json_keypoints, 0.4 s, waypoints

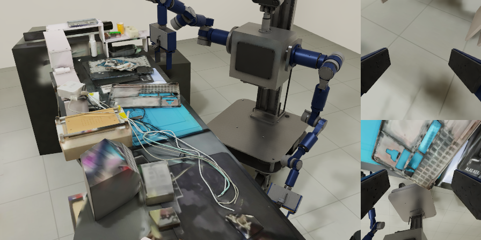R 566 -266 166, 0 -1 -100, -30 -95 1, 86. L 561 387 -487, 72 1 -69, 3 -100 2, 86. Base. Head 0 17. Camera 1783 749 865, -67 -51 -54, -60 80 0
{"right": {"points": [566.2, -264.7, 285.8, 582.1, -215.1, 165.4, 550.1, -316.2, 166.3]}, "left": {"points": [474.4, 386.3, -404.3, 562.5, 334.2, -486.4, 559.8, 440.1, -488.1]}, "base": [0.0, 0.0, 0.000], "head": [0.000, 0.298]}

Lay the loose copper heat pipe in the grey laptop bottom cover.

{"right": {"points": [567.1, -264.8, 286.1, 582.1, -215.1, 165.6, 549.9, -316.1, 166.6]}, "left": {"points": [473.9, 386.0, -404.8, 562.1, 334.1, -486.9, 559.4, 440.1, -488.4]}, "base": [20.1, 3.0, 0.033]}
